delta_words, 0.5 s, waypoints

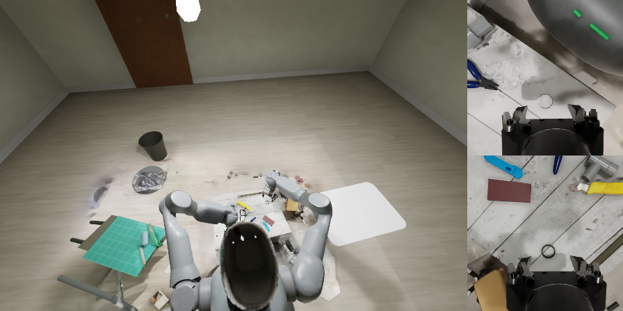R 223 1290 650, 0 100 0, -82 0 57, 69. L -56 1295 402, 0 100 0, -68 0 -73, 71. Camera 1340, -2 76 65, 100 3 0

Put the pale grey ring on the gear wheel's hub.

R right 3 down 39 near 2 tipaway 0 open 1 L right 1 down 37 away 3 tipaway 0 open 1
